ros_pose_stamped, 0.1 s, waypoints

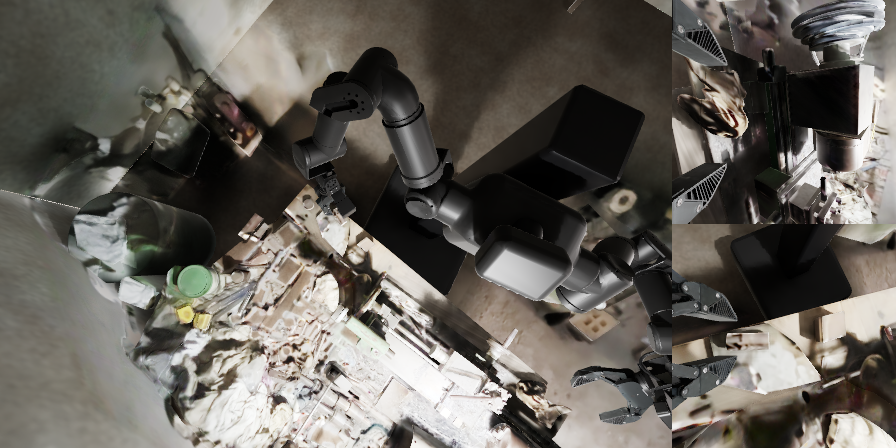R 96 -427 69, 11 26 -96, 90 -44 -1, 45. L 262 445 232, 74 -30 -60, -37 -93 1, 108. Camera 278 -325 1176, -12 -6 -99, -49 87 1
right_pose: {position: {x: 0.0959, y: -0.4274, z: 0.0686}, orientation: {x: -0.841, y: -0.523, z: -0.117, w: 0.080}}
right_gripper: {position: 0.0445}
left_pose: {position: {x: 0.2624, y: 0.4448, z: 0.2322}, orientation: {x: 0.878, y: -0.165, z: 0.440, w: 0.088}}
left_gripper: {position: 0.1080}

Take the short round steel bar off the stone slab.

right_pose: {position: {x: 0.0991, y: -0.4203, z: 0.0649}, orientation: {x: -0.839, y: -0.524, z: -0.120, w: 0.084}}
right_gripper: {position: 0.0448}
